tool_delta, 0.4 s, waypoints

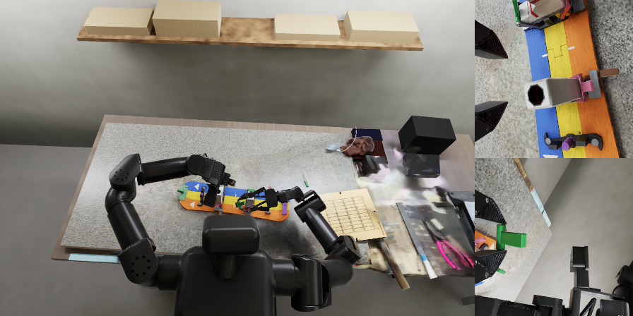R 15 1184 500, -98 16 -14, -20 -44 88, 32. L -57 1211 625, 14 93 35, -95 2 32, 56. Camera 1344, 0 85 53, 100 0 0

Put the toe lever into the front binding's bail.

R500500500500500500468 L527437379518479564501
